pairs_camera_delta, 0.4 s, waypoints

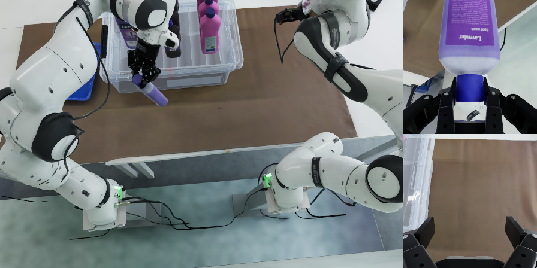R 326 -407 928, -7 -16 98, 99 -11 5, 88. L -223 -186 920, -37 70 62, 75 61 -24, 38. Camera 1110, -1 -35 -94

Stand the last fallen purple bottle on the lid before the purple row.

R: position x=+0 y=+0 z=+0 rotation rx=+0.0 ry=-0.1 rz=+0.0 | L: position x=-3 y=-36 z=-41 rotation rx=+2.4 ry=+4.0 rz=+22.3 grip=-38
